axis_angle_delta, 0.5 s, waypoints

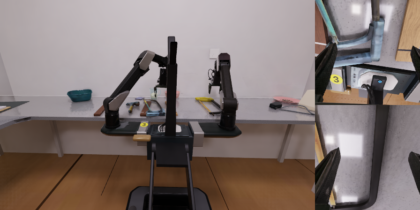R 452 -408 106, 14 1 -99, 4 -100 0, 79. L 265 42 120, -3 5 -100, 9 -99 -6, 88. Camera -787 40 389, 95 3 -31, 4 -100 0

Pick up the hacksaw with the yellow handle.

right position: 0.6 -1.5 0.0; rotation: -0.15 0.64 -0.75 0.4; gripper: 8.0
left position: -0.6 -0.9 -0.9; rotation: 0.86 0.51 -0.05 1.3
